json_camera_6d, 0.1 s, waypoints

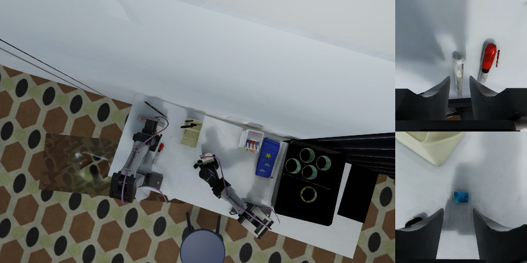R 47 150 1439, -25 -69 68, 94 -34 0, 46. L -255 82 1431, 3 6 100, 92 39 -5, 30. Camera 1471, -1 -6 -100
{"right": {"position": [0.047, 0.150, 1.439], "rotation": [-0.236, -0.640, -0.731, 0.939, -0.345, -0.002], "gripper": 0.046}, "left": {"position": [-0.255, 0.082, 1.431], "rotation": [0.397, -0.917, 0.040, 0.917, 0.395, -0.048], "gripper": 0.030}}

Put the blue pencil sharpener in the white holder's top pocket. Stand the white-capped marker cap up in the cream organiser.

{"right": {"position": [0.041, 0.128, 1.447], "rotation": [-0.222, -0.637, -0.739, 0.944, -0.331, 0.002], "gripper": 0.046}, "left": {"position": [-0.253, 0.074, 1.464], "rotation": [0.385, -0.902, 0.197, 0.921, 0.388, -0.024], "gripper": 0.030}}
